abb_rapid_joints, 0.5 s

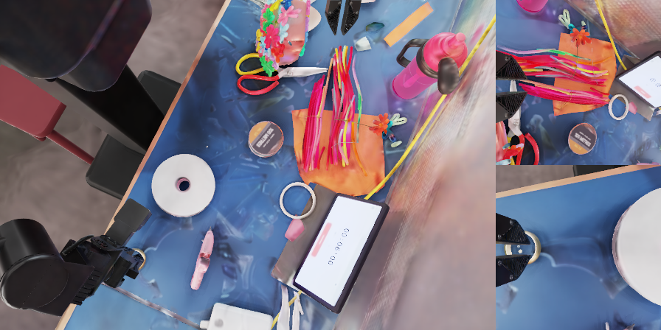R joints 51 -62 14 -132 30 47 41, 84 -341 50, 0 -1 -100, 99 -15 0, 12. L joints 33 42 18 -126 -5 29 -66, 294 291 185, 24 -51 -82, -90 -43 0, 14. Camera 296 -177 875, -8 16 -98, 91 42 0
T_ROB_R: MoveAbsJ [50.8,-62.0,13.9,-131.9,29.5,47.0,40.5], vmax, fine, tool0;
T_ROB_R: g_MoveTo 12.3;
T_ROB_L: MoveAbsJ [32.8,41.5,17.8,-126.0,-5.3,29.5,-65.9], vmax, fine, tool0;
T_ROB_L: g_MoveTo 14.1;

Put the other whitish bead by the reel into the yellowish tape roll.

T_ROB_R: MoveAbsJ [34.2,-61.9,33.4,-134.8,46.4,47.7,53.4], vmax, fine, tool0;
T_ROB_R: g_MoveTo 12.8;
T_ROB_L: g_MoveTo 15.0;
